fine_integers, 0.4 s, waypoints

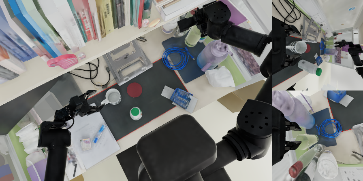R 448 -492 191, -3 -21 -98, 97 -23 2, 40. L 391 136 159, 7 -88 -47, -100 -8 0, 72. Camera 168 48 1154, 17 -9 -98, -48 -88 0
44822,-49194,19096,23444,18475,-2295,4022,39145,13585,15922,16305,-15043,9816,7235

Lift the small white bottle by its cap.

45085,-52028,19293,22383,19058,-3364,4035,39145,13585,15921,16287,-15042,9821,7016
